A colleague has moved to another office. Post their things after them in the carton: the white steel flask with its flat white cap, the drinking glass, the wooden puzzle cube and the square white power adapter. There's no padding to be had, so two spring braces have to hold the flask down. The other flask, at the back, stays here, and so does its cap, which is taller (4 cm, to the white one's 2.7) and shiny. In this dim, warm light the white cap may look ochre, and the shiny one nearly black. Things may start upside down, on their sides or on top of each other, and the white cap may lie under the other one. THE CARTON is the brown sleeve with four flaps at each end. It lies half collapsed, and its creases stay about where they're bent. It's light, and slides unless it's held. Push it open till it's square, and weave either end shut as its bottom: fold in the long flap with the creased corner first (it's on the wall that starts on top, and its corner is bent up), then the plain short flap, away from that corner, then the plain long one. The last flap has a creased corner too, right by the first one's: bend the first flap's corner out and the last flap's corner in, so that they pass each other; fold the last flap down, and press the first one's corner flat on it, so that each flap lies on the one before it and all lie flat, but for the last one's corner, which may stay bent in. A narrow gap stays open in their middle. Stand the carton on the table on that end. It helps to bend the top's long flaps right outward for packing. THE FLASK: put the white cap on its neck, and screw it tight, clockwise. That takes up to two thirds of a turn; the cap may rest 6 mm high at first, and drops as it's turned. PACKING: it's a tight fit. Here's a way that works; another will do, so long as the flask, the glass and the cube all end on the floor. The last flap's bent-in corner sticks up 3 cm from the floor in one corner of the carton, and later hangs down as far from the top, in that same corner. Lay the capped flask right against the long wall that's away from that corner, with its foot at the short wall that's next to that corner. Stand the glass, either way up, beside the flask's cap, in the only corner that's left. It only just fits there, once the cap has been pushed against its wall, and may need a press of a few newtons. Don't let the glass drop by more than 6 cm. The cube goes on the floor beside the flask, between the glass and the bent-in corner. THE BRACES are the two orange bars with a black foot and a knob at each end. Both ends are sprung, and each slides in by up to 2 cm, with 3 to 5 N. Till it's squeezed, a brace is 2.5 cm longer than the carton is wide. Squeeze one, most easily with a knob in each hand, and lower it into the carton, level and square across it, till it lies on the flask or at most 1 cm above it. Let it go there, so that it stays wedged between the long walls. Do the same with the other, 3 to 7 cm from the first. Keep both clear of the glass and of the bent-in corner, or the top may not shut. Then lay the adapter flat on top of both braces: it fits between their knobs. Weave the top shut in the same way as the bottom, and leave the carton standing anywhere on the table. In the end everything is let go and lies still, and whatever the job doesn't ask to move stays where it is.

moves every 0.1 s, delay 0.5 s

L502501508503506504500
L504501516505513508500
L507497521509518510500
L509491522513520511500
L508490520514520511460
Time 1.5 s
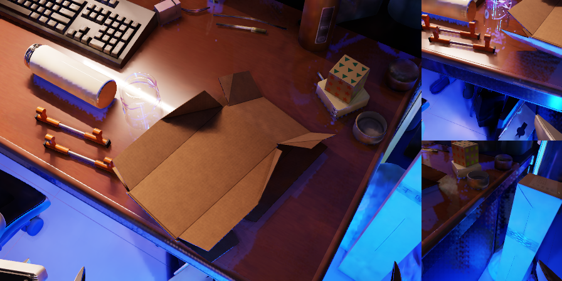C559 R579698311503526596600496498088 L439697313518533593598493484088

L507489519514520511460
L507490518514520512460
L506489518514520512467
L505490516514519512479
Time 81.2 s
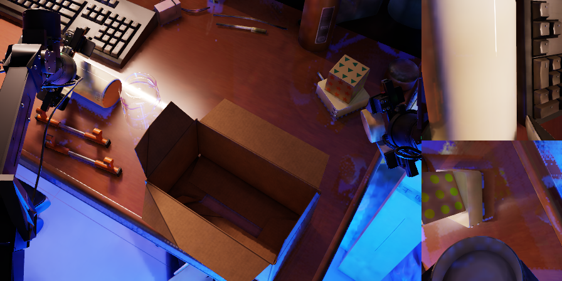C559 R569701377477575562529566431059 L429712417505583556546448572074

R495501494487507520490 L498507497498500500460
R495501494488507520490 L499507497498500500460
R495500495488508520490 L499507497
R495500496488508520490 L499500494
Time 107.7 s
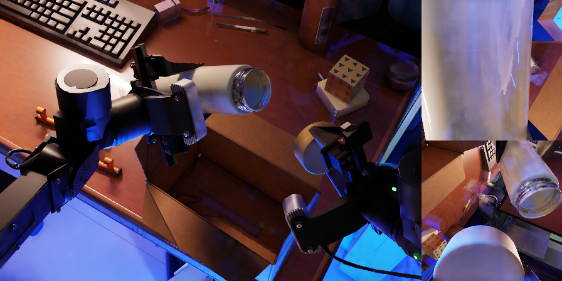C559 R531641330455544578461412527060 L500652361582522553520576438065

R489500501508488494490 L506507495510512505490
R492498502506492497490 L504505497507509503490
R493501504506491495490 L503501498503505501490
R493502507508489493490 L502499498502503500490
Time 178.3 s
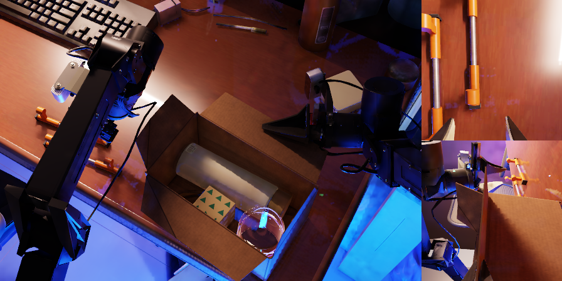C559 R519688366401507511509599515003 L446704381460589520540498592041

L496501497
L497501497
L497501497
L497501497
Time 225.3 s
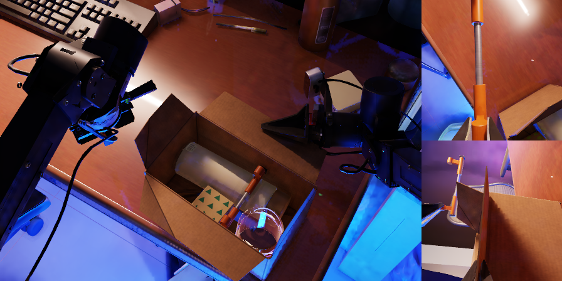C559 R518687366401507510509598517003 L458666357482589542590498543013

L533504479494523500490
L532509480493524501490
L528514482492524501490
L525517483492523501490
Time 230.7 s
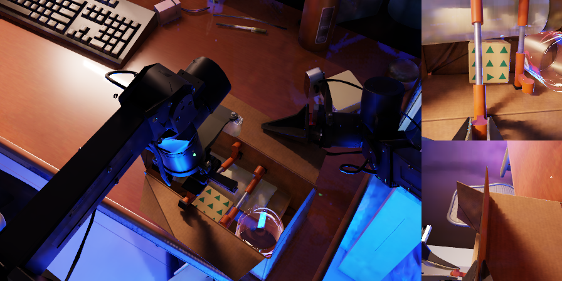C559 R519687366401507511509598517003 L493683337511599505582494443013

R492498491 L518498527508500495490
R492498492 L518498529509500494490
R492498492 L514502523515499490490
R492498492500497500498 L511505518521499486490
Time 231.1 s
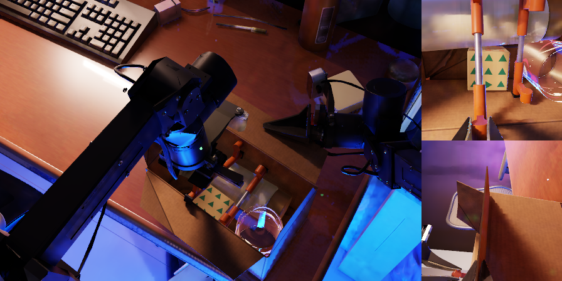C559 R519688367401507513510598516003 L495685341512599504581493442013

R492498492501497500498 L512497520520499487490
R491498491501497500498 L513493522521500486490
R491498492500497500498 L512494520521500486490
R491498492500496501498 L510492517520499487490
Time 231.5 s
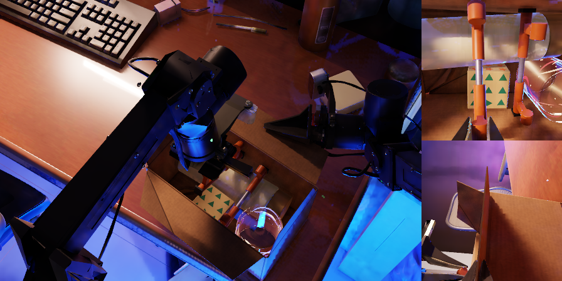C559 R520688367401507514510598516003 L498688345513599505581493442013

R491498492500496501498 L511490518516499489490
R491498492500496501498 L510490517515499490490
R492498492500496501497 L509491516516500489490
R491498492500496501497 L509492516516500489490
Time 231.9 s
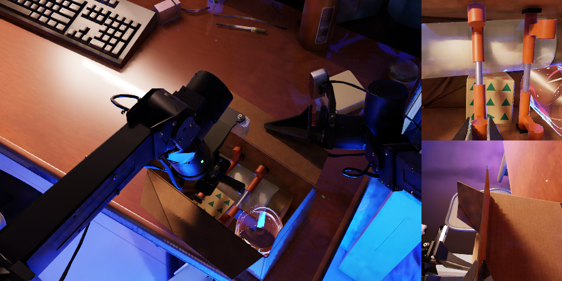C559 R520688367401508515510598517003 L498693344522596517581493441013

R491498492500496501497 L509491516515500489490
R491497492500496501497 L510489517513499492490
R491498491501496501497 L510487517510499494490
R491498491501496501497 L510486517509499495490
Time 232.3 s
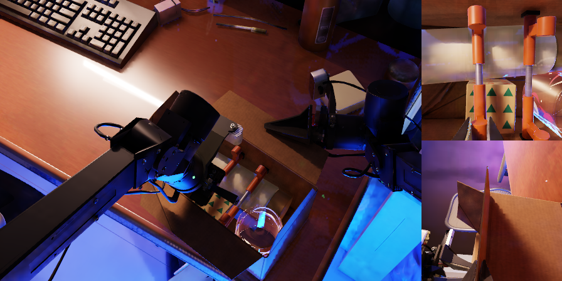C559 R520688367401508515510598516003 L497695344529592527580493441013

R491498491501496501497 L510487517509500495490
R491498491500496500497 L510486517509500495490
R491498491500495500498 L510486517509499495490
R491498491500495500498 L510487517509499495490
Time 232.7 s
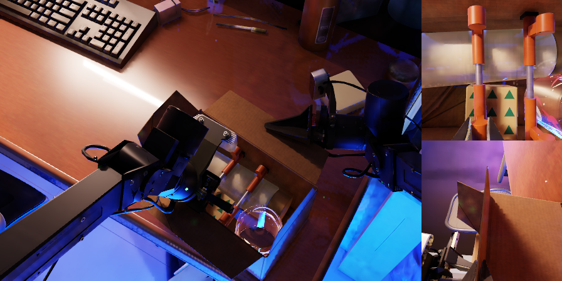C559 R520688367401508515510598516003 L497696343534588533580492440013

R491498491499496501497 L509486517509499495490
R491498491499496501497 L509486516509499495490
R491498491499495501497 L510487516509499495490
R491498491500495501497 L510486516508499495490
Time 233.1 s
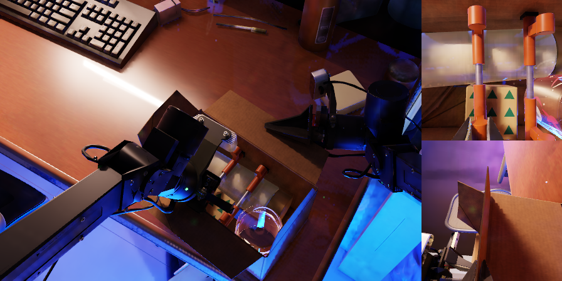C559 R520687367401508515510598517003 L497696343534588533580492440013

R491498491500495501497 L509486517508499495490
R491498491500495501497 L509486516508499495514
R491498491500495501497 L509486516508499495514
R491498491500495501497 L506479511508500495511
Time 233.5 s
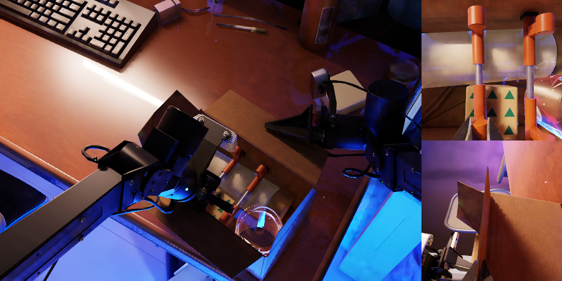C559 R520688367402508515511598517003 L497696344534588534580492440013

R493499493499497501497 L498479499504500498500
R495499495 L495480495
R496499497 L495482495
R497500498 L496485496
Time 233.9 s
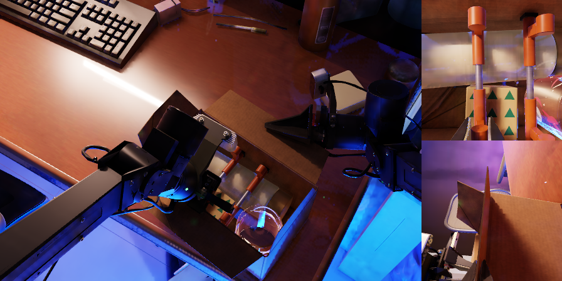C559 R520687366401508515510598517003 L498695345535586536579492440020

R498500499 L496486497
L497486498
R499500500 L497487498
L497488499
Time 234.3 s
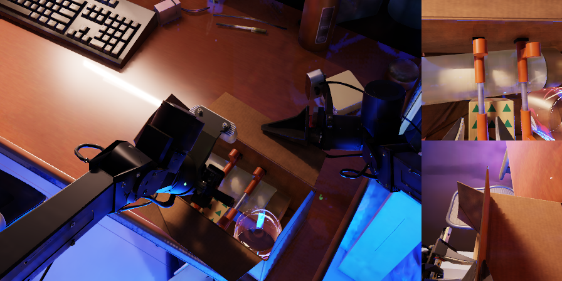C559 R518687365401507513509598517003 L498690345538584539579492439026

R500500502 L498490500
R502499504 L499492502
R502499504 L500493502
R502498503 L500494502
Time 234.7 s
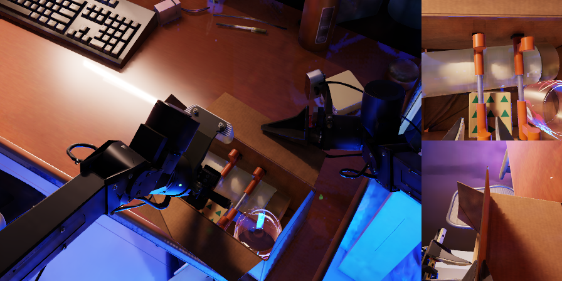C559 R518687365401507512509598517003 L497687343538584539579492439026

R502498502 L500494502
R502498502 L500494503
R502498502 L500494502
R502498502 L500494502
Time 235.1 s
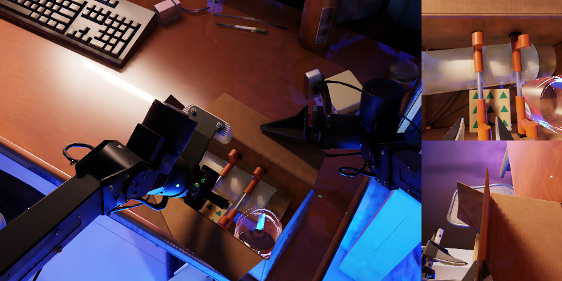C559 R518688366401507511509598516003 L496686342538584539579492439026

R502498502 L500494503
R501498502 L500494502
R501498502 L500494502
R501499502 L500494503
R501499502 L500494503
R501498502 L500494502
R501498502 L500494502
R501499502 L500494503
R501499502 L500494503
R501498502 L500494502
R501498502 L500494502
R501499502 L500494503
R501499502 L500494503
R501498502 L500494502
R501498502 L500494502
R501499502 L500494502
R501499502 L500494503
R501498502 L500494502
R501498502 L500494502
R501496502506501496497 L487488500503503494474
R501494503511501493497 L474482498503507490474
R500494502513501492497 L472479500504508489487
R500494502513502491497 L474481501503509489500
R500494502514503491498 L471485500501510489500
R500494503515503491498 L466485500500510489500
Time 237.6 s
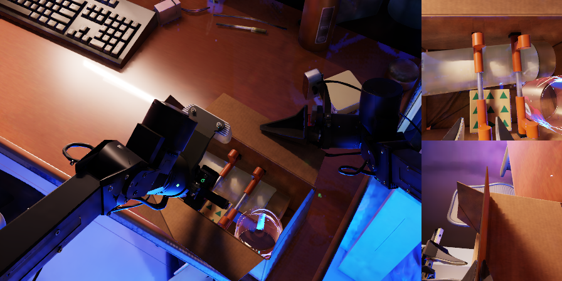C559 R518688366401507510509598517003 L496685342538584538579492439020

R500495503511502494498 L479490498501507493500
R500495503512502493498 L482493503500508492500
R499493503514503491498 L477494510498509490500
R499493503515503490498 L470496514497509489500
